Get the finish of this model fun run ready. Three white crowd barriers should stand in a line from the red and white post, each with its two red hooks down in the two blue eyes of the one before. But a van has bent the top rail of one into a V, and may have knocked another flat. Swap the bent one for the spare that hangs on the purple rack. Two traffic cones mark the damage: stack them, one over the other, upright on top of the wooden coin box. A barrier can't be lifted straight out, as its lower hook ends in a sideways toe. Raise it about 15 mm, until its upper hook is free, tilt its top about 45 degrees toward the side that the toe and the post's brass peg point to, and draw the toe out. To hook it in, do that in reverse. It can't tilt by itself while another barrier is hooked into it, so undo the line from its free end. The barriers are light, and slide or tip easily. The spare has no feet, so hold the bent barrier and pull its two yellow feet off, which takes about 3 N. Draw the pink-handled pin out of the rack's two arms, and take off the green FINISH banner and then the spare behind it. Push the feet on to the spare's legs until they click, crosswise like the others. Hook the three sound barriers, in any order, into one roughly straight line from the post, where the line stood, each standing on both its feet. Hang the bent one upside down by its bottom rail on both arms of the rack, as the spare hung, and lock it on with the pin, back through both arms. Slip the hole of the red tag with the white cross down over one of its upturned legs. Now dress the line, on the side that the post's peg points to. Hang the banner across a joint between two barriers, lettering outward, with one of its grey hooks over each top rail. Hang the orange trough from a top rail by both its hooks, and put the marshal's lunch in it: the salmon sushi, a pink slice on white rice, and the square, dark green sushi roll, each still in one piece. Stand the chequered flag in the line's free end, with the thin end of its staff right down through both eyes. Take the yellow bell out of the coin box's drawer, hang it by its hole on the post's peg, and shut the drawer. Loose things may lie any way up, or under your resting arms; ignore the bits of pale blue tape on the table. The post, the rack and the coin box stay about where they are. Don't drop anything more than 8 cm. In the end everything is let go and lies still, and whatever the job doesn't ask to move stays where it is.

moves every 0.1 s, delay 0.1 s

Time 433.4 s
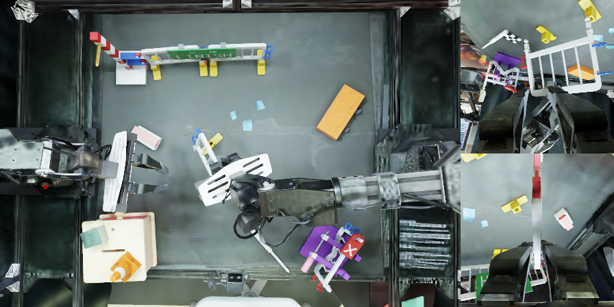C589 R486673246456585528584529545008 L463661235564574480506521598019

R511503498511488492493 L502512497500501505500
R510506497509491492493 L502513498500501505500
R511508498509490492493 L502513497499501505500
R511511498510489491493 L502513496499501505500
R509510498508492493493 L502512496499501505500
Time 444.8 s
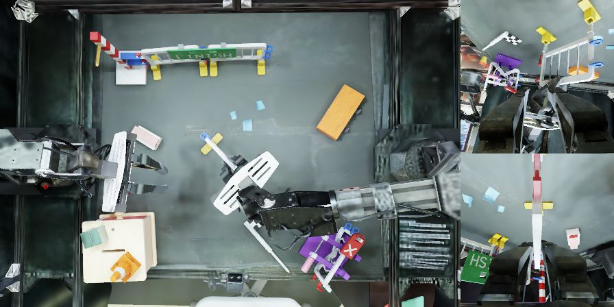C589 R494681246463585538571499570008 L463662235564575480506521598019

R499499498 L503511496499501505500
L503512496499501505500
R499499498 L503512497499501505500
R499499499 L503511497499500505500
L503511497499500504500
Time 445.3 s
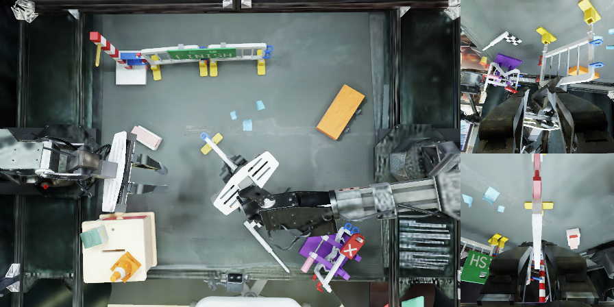C589 R494681246464585538571499570008 L463662235563575480506521598019

L504511497500501504500
L503511498499501504500
L503511497499501505500
L503512497499500505500
L503512498500500505500
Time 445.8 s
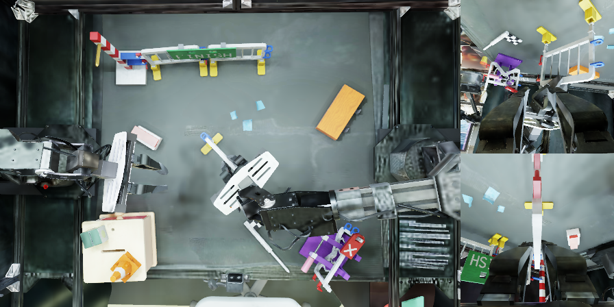C589 R494681246464585538571499570008 L463662235564574480507521598019

L503512498500500505500
L503511497499501504500
L503511496499501504500
L503512497499501505500
L503511497499501505500
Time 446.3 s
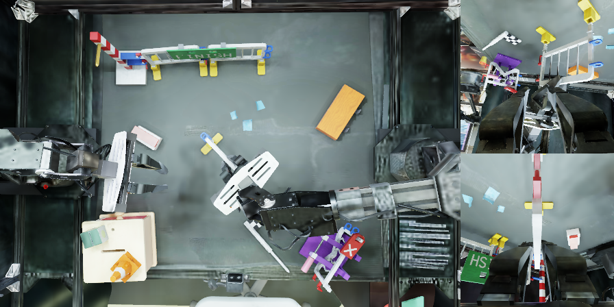C589 R494681246464585538571499570008 L463662235564574480506521598019

L503512497499501505500
L504511497499500504500
L504511498500500504500
L503512498500500505500
L503512497499501505500
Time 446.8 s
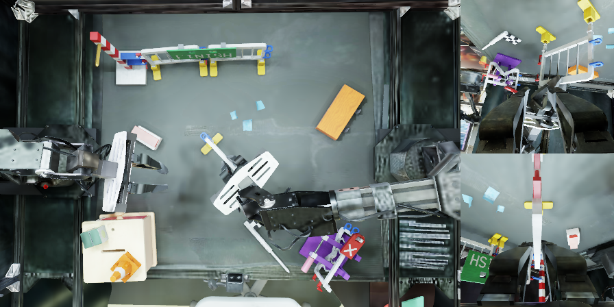C589 R494681246463585538571499570008 L463662235564574480506521598019

L503512496499501505500
L503512497499501505500
L503512496499501505500
L503512497499501505500
R501506498501499499493 L503512497499501505500
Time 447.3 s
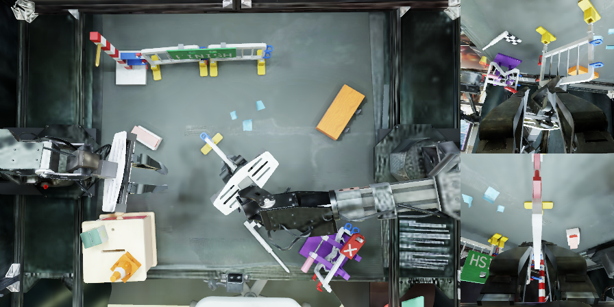C589 R493681246463585538571499570008 L463662235564574480506521598019

R502510498 L503511497499501505500
R503512498 L503511498500500504500
R504514497 L504512498500500505500
R504515497500499497493 L503512497499501505500
R504516498500499497493 L503512497499501505500
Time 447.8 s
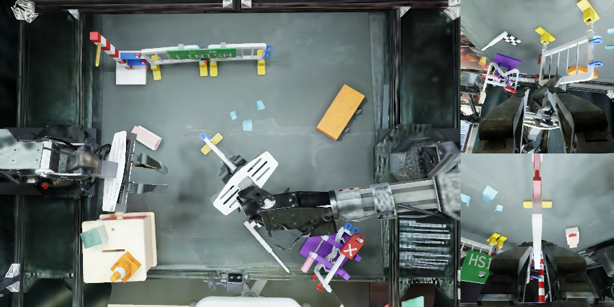C589 R493681246462584538571500570008 L463662235564575480506521598019

R504516498500500497493 L503511497499501504500
R504514498 L504511497500500504500
R505513498 L503512498499500505500
R503507499 L503512497499501505500
R502504500500500499493 L503511497499501505500
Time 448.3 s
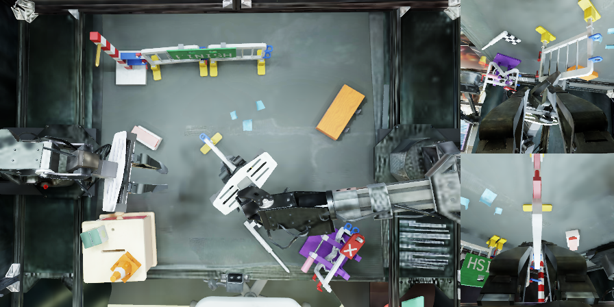C589 R493683246463585538571500570008 L463662235564574480506521598019

R502503500 L503512497500501505500
R502504500 L503512497500501505500
R502504500 L503512497499501505500
R502504500 L503511497499500505500
R502504500 L503511497499500504500
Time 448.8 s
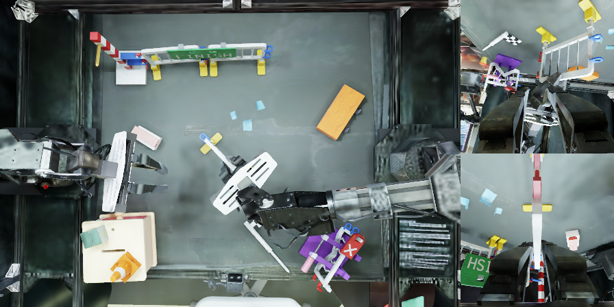C589 R493683246463585538571500570008 L463662235563575480506521598019

R501503500 L504511497500501504500
R502504500 L503511497499501504500
R502503500 L503511497499501505500
R501503500 L503512497499501505500
R501503500 L503513497499501505500
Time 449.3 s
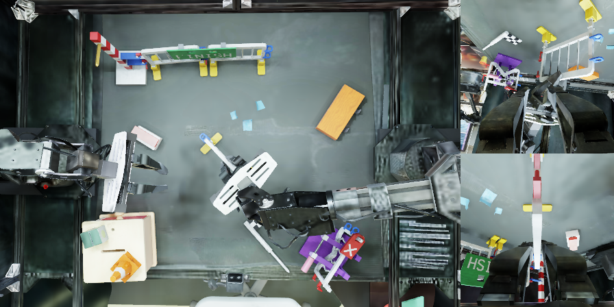C589 R493683246463585538571500570008 L463662235564574480506521598019

R502504500 L503511497500501504500
R502504499 L503512498500500505500
R502504500 L503512498500500505500
R502504500 L503512497499500505500
R502504500 L503511497499501504500
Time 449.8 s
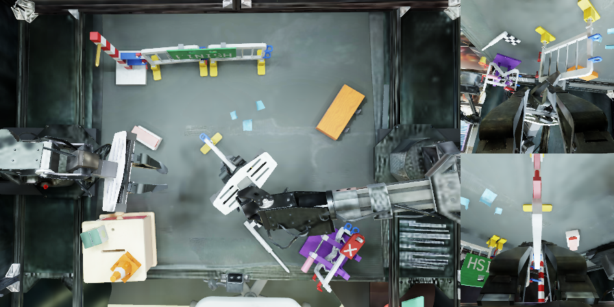C589 R493683246463585538571499570008 L463662235564575480506520598019

R501503499 L503511496499501505500
R502504500 L503511497499501505500
R502503500 L503512497499501505500
R501503500 L503511497499501504500
R502504500 L504511497499500504500
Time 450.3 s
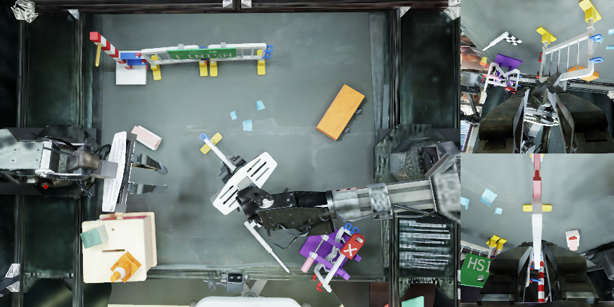C589 R493683246463585538571500570008 L463662235563575480506521598019

R502503500 L504511498499500505500
R502504500 L503512497499501505500
R501503500 L503512497499501505500
R502504500 L503511498500500505500
R502504500 L503511498500500504500
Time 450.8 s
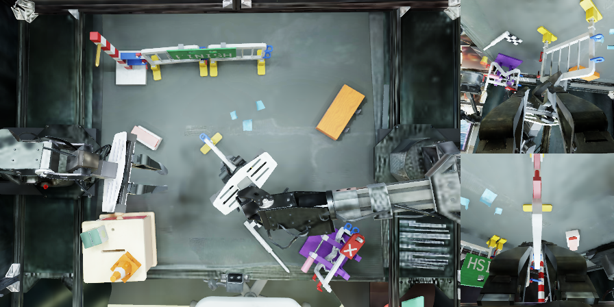C589 R493683246463585538571500570008 L463662235563574480507521597019

R502504500 L503512497499501505500
R502504500 L503511497499501505500
R501503500 L503511497499500505500
R501503500 L504511497499500504500
R502503500 L504511497499501504500
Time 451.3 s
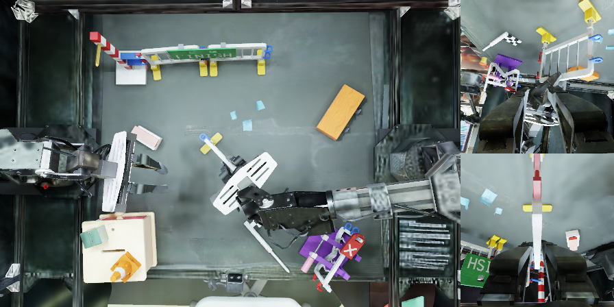C589 R493683246463585538571500570008 L463662235563575480506521598019

R501503500 L503511497499501504500
R502503500 L503512497499501505500
R502503500 L503512498500500505500
R501503500 L503512498500500505500
R501503500 L503512497500501505500
